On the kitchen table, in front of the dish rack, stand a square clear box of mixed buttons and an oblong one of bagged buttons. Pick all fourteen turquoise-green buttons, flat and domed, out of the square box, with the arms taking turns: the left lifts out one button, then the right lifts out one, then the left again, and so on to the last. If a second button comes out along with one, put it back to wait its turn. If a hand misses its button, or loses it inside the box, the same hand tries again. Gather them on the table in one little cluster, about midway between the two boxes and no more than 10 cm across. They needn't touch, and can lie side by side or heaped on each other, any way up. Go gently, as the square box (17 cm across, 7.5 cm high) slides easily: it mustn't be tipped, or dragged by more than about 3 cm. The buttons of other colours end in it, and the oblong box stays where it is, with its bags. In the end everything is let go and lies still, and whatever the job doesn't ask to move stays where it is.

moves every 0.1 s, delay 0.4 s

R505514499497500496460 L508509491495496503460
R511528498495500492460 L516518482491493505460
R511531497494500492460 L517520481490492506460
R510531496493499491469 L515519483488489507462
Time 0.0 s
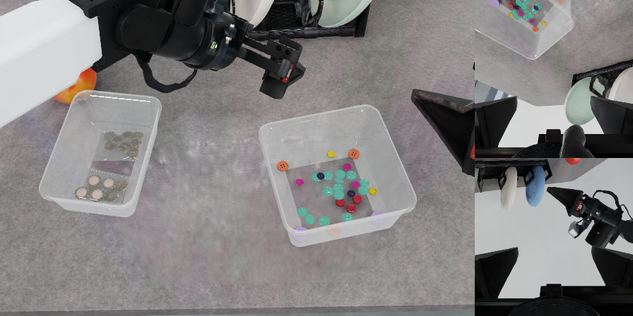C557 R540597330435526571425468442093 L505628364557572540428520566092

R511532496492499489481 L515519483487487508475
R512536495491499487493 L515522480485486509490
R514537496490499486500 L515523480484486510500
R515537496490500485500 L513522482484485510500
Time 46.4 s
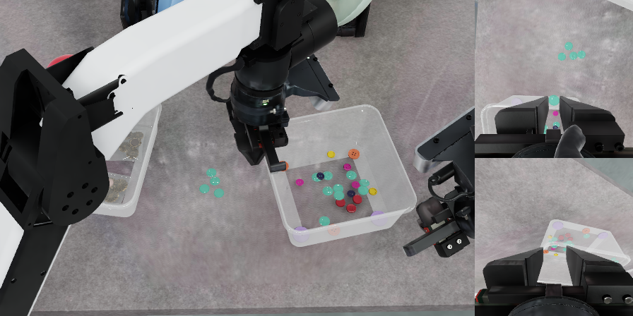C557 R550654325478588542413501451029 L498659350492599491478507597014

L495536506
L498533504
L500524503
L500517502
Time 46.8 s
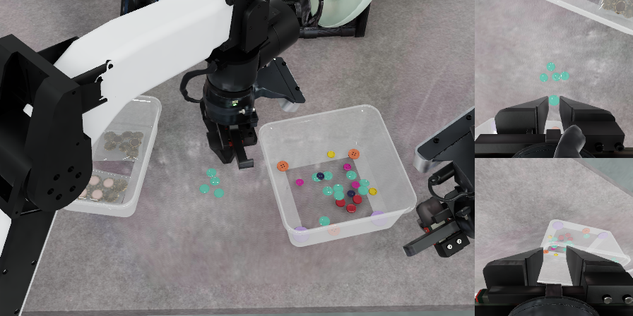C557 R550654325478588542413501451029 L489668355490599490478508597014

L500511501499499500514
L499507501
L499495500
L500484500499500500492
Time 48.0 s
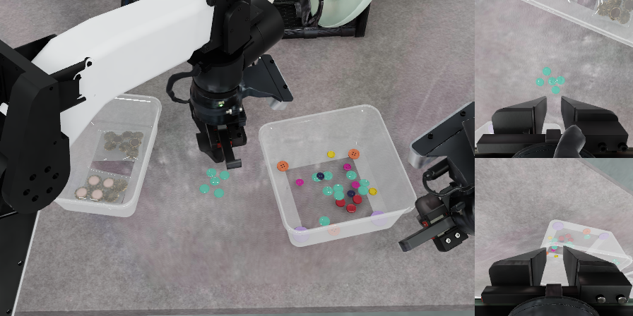C557 R549655327479589540412501452021 L486665354494600493478505597020

R489502519492507495500 L488492489504494490500
R491505516491508494500 L488495490505494489500
R487508522488510492500 L482499482505493487500
R485516527486511491500 L477496479506492485500
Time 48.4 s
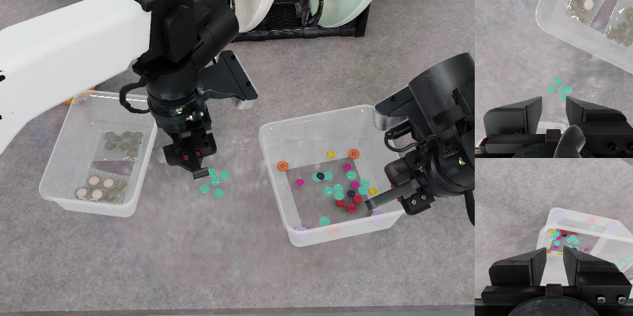C557 R543655337488594532409502458021 L478658347506600498472503596029

R488520523486511491500 L479497481507492485500
R492522516489509492500 L483498484506493487500
R494522510491507493500 L486498486505495488500
R498513504494504495500 L493498493503497492500
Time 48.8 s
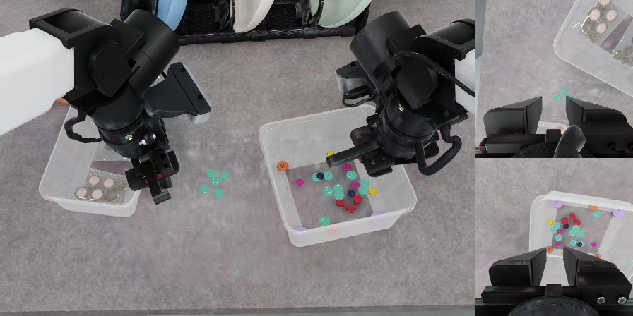C557 R538658346499598519406505467021 L470656340519598505465502594029

R499513501497503497500 L494498494503498494500
R500514501498502498500 L493499493503498494500
R499516502498502498500 L491498492503498494500
R500515501498501498500 L494498493502498495500
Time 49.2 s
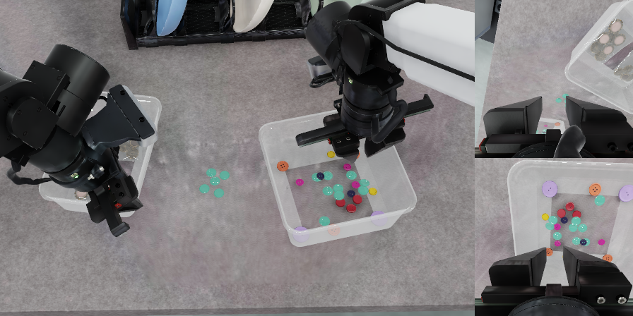C557 R534666353508599506404509475021 L463655334531594514457501591029

R500511500 L496498495502499496500
R501510499 L497499496501499496500
R501510499 L497499497501499496500
R501510499 L497499496501500496500
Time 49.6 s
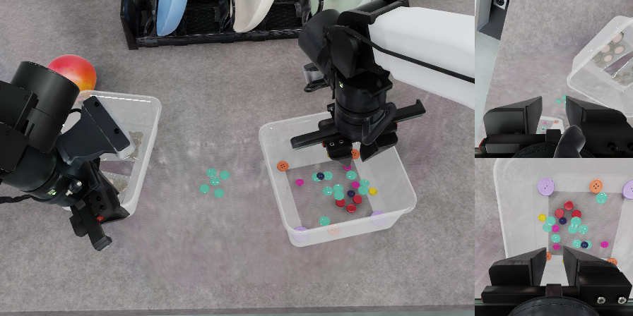C557 R533670354510599504403510477021 L459655331535592518455500589029

R501510498 L497498496502500497500
R501510498 L497499496502500497500
R502507498 L499499497
R501504498
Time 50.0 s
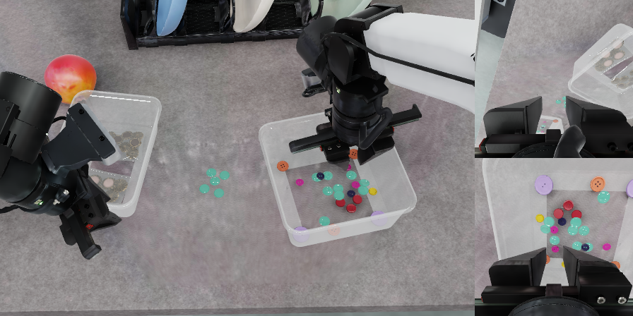C557 R533673355510599504403510477021 L457655329538591520453501588029

R501503498 L502499500
R502503498 L502499500
R502503498 L502499500
R502503497
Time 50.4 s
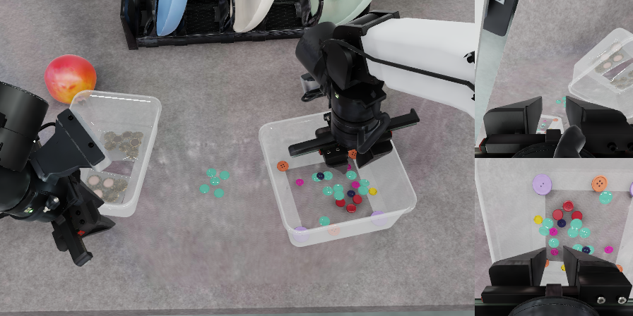C557 R533675355510599504403510477021 L455655328539590521453500588029

R501502498
R501501498
hold
hold
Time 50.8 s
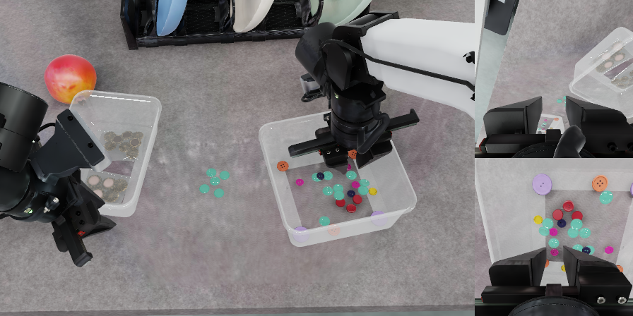C557 R533676355510599504403511477021 L456655327540589521453500588029

hold
R500503500
R500506500
R501508499
R500508500
R499506501
R499505502
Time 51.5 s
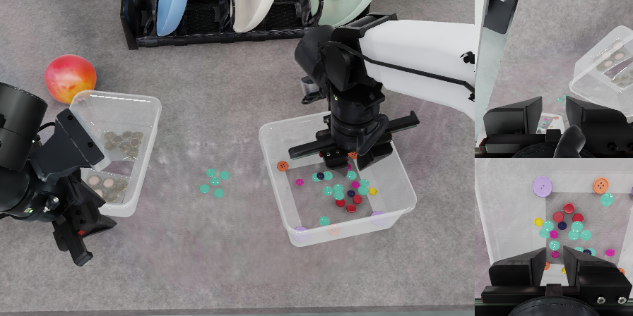C557 R533676354511599503403511477021 L456655328540589521453500588029

R499503501500500500487
R500501501500500500487
R500501500500500500494
hold
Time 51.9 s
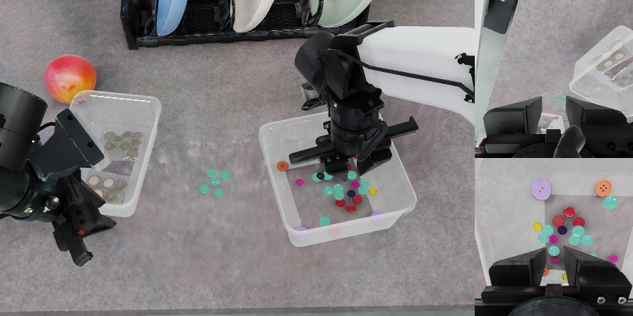C557 R534679354511599503403512477021 L456655328540589521453500588029

R500501501500500500495
R500501501500500500495
R500489500
R500476500
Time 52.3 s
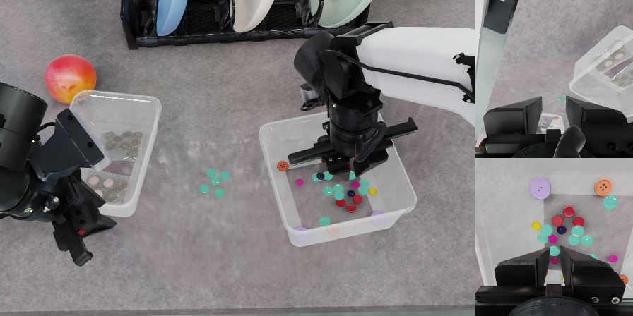C557 R533679354511599503403511477014 L456655328540589521453500588029

R496458500
R491447499
R487452497
R487462495
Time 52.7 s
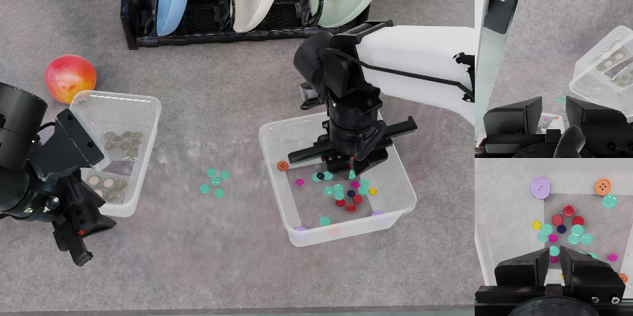C557 R533678354511599503403512477014 L456655328540589521453500588029

R492480495
R498492496
R501499497
hold
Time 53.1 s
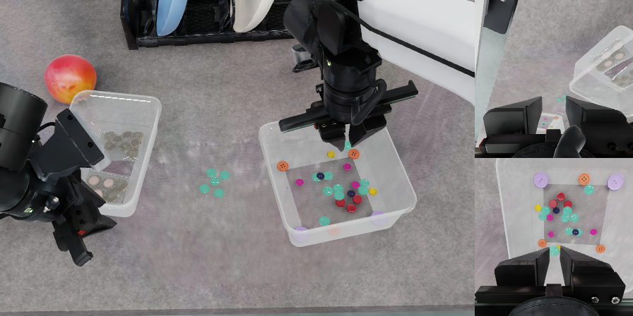C557 R529660356511599504403511477013 L456655328540589521453500588029

hold
hold
hold
hold
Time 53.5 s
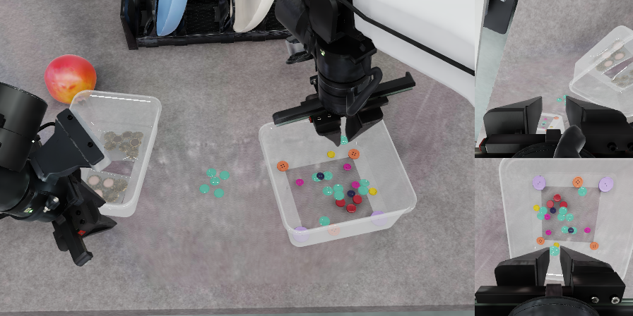C557 R528657354511599503403512477013 L456655328540589521453500588029

R484499500500498500490
R469498499500496500490
R469500498500496500490
R470501497500495500490
R467501499500494500490
R464501498499493500490
R464501497499493500490
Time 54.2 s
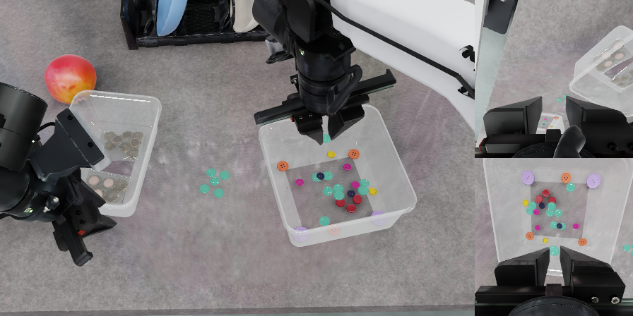C557 R521657355511599504404512474013 L456655328540589521453500588029

R465501497499493499490
R465502497499492499490
R465506497499492499490
R466509497499492499490
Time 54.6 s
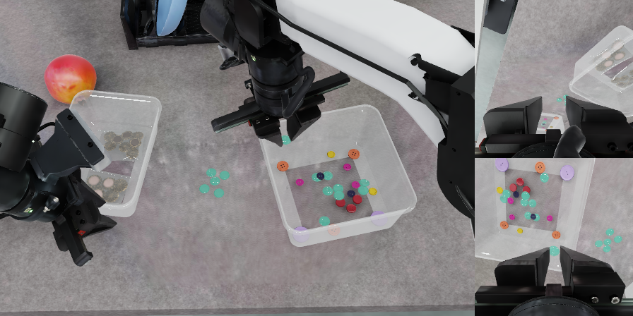C557 R509657355510599505406512467013 L456655328540589521453500588029

R467511497499492499490
R472519497499492499490
R475527497499492499490
R477529499499493499490
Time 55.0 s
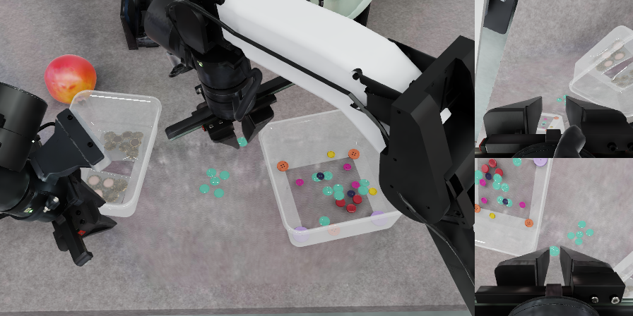C557 R493657354510599506410512457013 L456655328540589521453500588029

R484532500500495500490
R491537500500497500490
R494534502
R495525502
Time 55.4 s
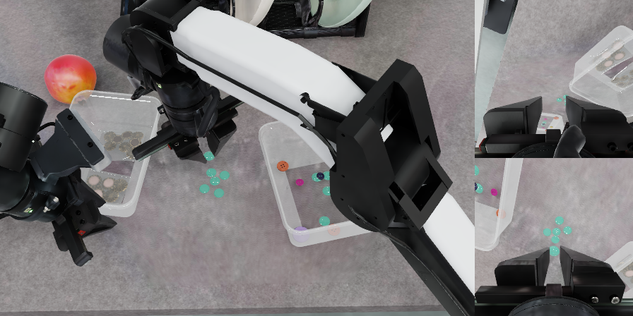C557 R483665353511599506415512449013 L456655328540589521453500588029

R497517500
R498511500500498500514
R499507499500498500505
R500495499
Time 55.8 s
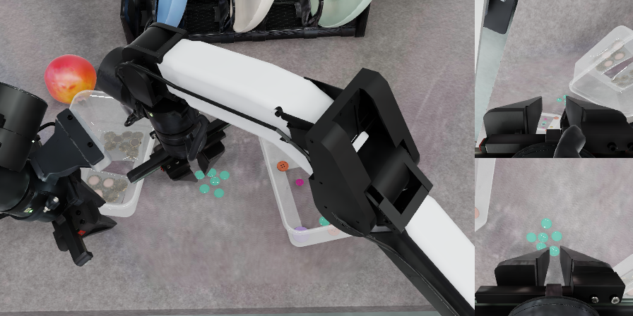C557 R480675353511599506416512447013 L456655328540589521453500588029

R500484499
R504471498500499501500
R509465495501499501500
R511462495
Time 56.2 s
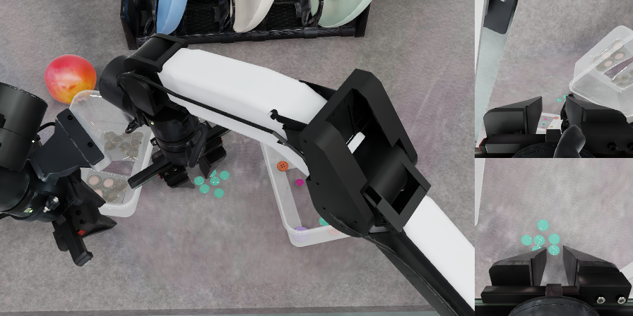C557 R479679353510599507416512446020 L456655328540589521453500588029

R508477497501499500500
R516483495502500501512
R524482492503500503512
R519483496504500504507
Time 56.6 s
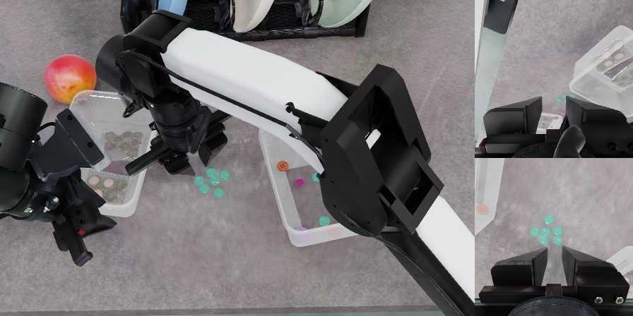C557 R480668352508599508416511446018 L456655328540589521453500588029

R520489496505500505500 L503500501499500500488
R527495491505499504500 L505500501499499500488
R531493490506499505500 L507499503500499500493
R531493492508500506500 L519498507500498500500
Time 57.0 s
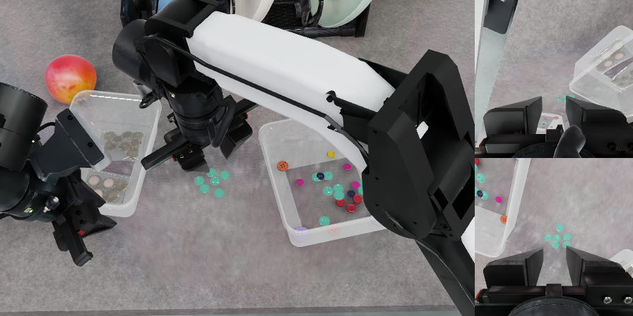C557 R486661349507599509416511447028 L456655328540589521453500588029

R532497491508500506500 L529499511499496501500
R532499491507500506500 L534499514499495501500
R531498492508499506500 L534499515499493501500
R531498491508499507500 L534499514499493501500
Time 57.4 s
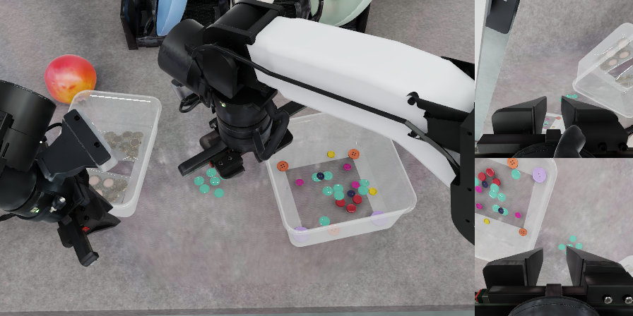C557 R499656344501599515415509448029 L458655328541589520454502589018

R531498491508499507500 L534498514499493501500
R532498491507499506500 L534498514499493501500
R531499490507499506500 L534499514499493501500
R531499489507499506500 L534500513498493501500
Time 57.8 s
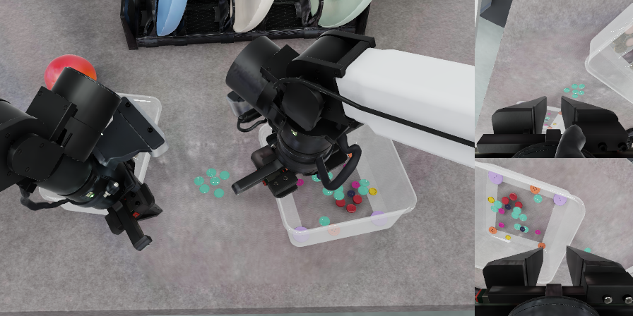C557 R511656340495598522414507450029 L470656331539590519451503587018

R530498489506499506500 L535500514498492501500
R529498489506499506500 L535500513498492501500
R528498489505498506500 L534500512498493502500
R522498491504498505500 L533501512498493502500
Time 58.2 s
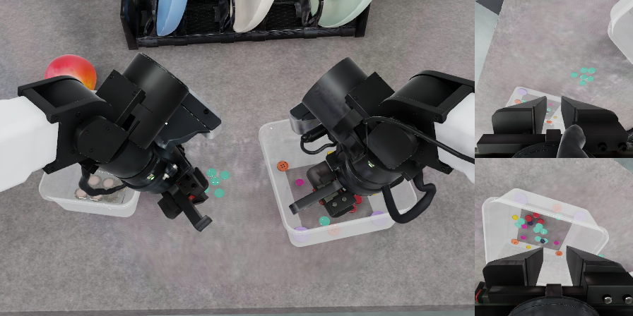C557 R526655334488594531413505451029 L485656336536591518445505583018

R518499493504498503500 L534502512498493502500
R516500493503498502500 L533502512497493502500
R513500494502498502500 L533502512497493502500
R509499495502497502500 L533503512498493503500
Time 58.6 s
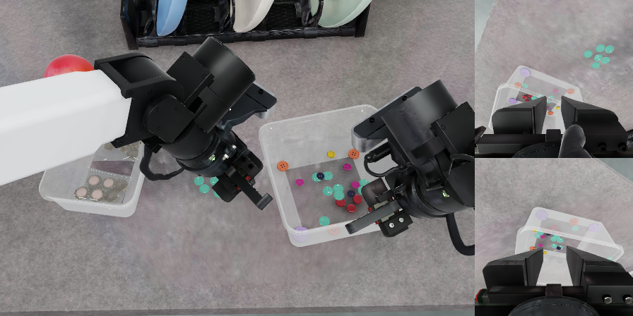C557 R537655330483591537412503453029 L497655339535592518440507580018

R507499496502497502500 L531503511498493503500
R507499496502498502500 L532506510498493503500
R506500497 L532510511498493503500
R505500497 L530512511498494503500
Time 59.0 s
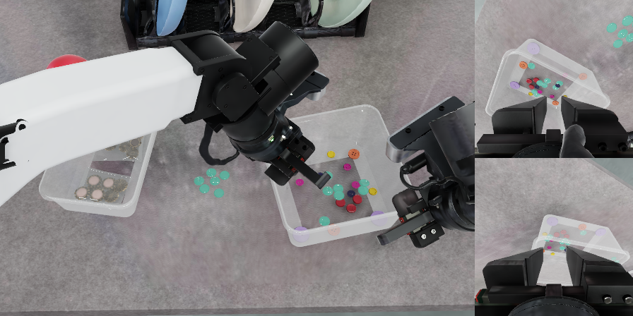C557 R545654328480589541412502453029 L513655345533593517434510575018

R504500497 L527517509498495503500
R504499497 L524521509498495503500
R502499498 L519525507499495503500
L513525505499496503500
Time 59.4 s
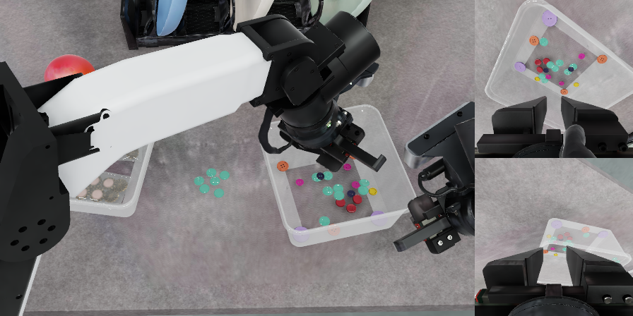C557 R548654326479588542412501453029 L527657349531594516429511570018

R498500500 L508524504500497503500
R498500501 L505522504500498502500
R498499501 L504519504
R498499501 L503516504
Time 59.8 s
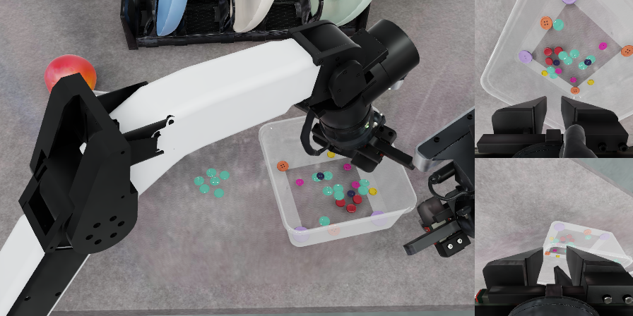C557 R550654325479589542412501453029 L536663351529595514426513566018

L501514502
L500513501
L500513502
L500514502
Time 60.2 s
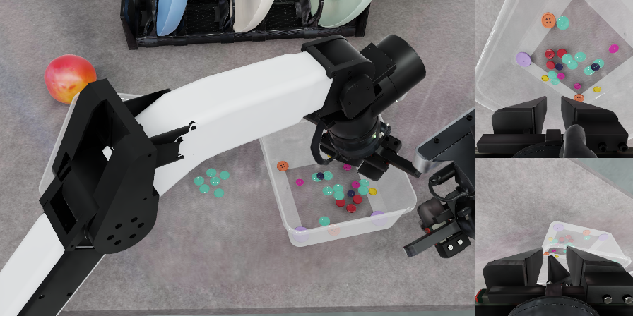C557 R550654325478589541412501452029 L538670352528595514425513565018

L500515501
L499514501
L499510501
L499508501
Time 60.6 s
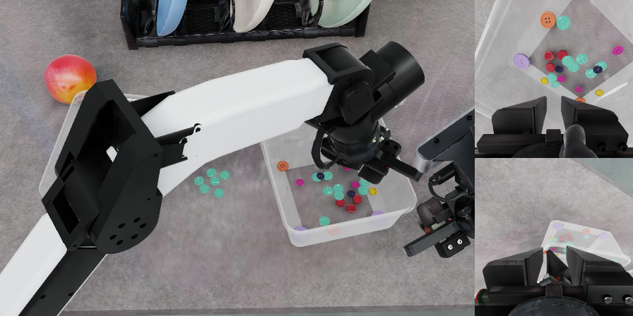C557 R550654325478588542413501451029 L539672352528595514425513565018

L499506502
L499506501
L499506501
L499506501
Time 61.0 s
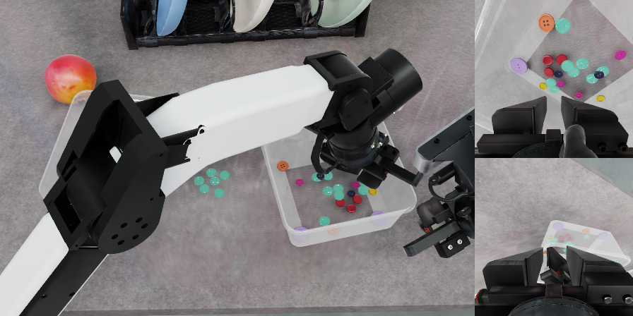C557 R550654325478588542413501451029 L539675352528595514425513565018

L499504501
L500502501
hold
hold
